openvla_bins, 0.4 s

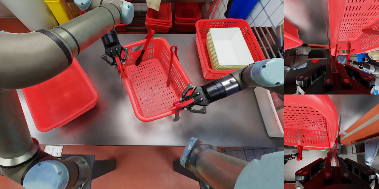R 151 49 561, -86 43 26, 34 88 -34, 21. L -100 -120 642, 34 94 2, 94 -34 5, 19. Camera 749, -1 -42 -91

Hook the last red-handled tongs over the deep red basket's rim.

127 132 136 128 129 128 146 129 132 137 128 128 128 146
